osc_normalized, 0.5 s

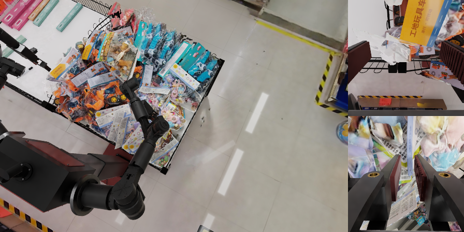R 432 -265 176, -9 -58 -81, 47 -74 48, 18. L 367 472 425, -2 1 -100, 1 -100 -1, 86. Camera 247 -508 1485, 21 12 -97, 47 -88 -1

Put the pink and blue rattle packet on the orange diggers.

[-0.091, -0.020, 0.085, -0.183, 0.060, -0.039, 0.43, 0.000, 0.000, 0.000, 0.000, 0.000, 0.000, -1.00]
